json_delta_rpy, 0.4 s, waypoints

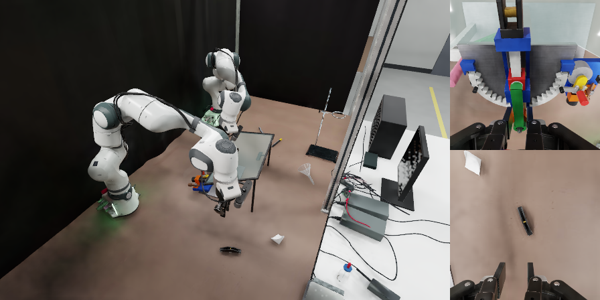R 611 -485 280, -4 4 -100, 3 -100 -4, 30. L 324 -50 234, -28 -8 -96, 18 -98 3, 20. Camera 954 -1103 1122, -39 70 -60, 88 48 0

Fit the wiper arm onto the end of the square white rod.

{"right": {"position": {"x": -0.3, "y": 0.1, "z": 0.0}, "grip": 0.33}, "left": {"position": {"x": 14.2, "y": 4.1, "z": 41.3}, "rotation": {"roll": 0.9, "pitch": -1.2, "yaw": 0.3}}}
